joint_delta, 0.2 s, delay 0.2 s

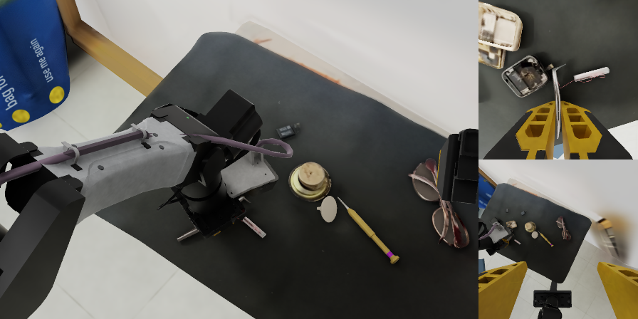R joints -12 77 97 -83 -5 -11, 277 -274 310, 47 -1 -88, 0 -100 1, 94. L joints -31 112 72 -44 3 19, 318 34 18, 7 -10 -99, -76 -64 1, 5. Camera -20 -50 819, 48 7 -88, 14 -99 0

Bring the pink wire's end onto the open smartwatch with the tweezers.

L500500500500500500512
